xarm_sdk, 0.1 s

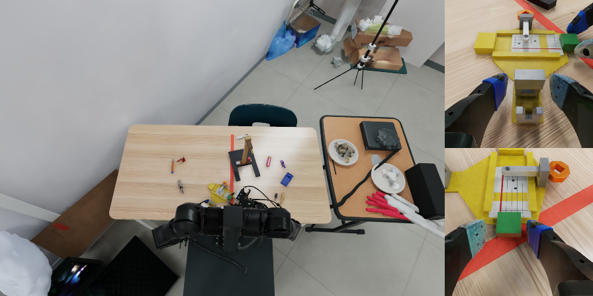R 209 1 16, 42 76 -50, 87 -49 -1, 38. L 174 99 32, 82 -46 -34, -49 -87 0, 41. Camera -160 24 1328, 46 2 -89, 4 -100 0
right.set_servo_cartesian([209.3, 1.1, 16.5, -179.0, -60.1, 59.6])
right.set_gripper_position(346)
left.set_servo_cartesian([173.7, 99.2, 32.2, -179.6, -70.2, -29.9])
left.set_gripper_position(370)

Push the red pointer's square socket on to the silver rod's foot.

right.set_servo_cartesian([209.3, -1.3, 18.4, -179.6, -60.0, 59.9])
right.set_gripper_position(351)
left.set_servo_cartesian([173.1, 101.0, 34.0, -179.6, -70.0, -29.6])
left.set_gripper_position(371)
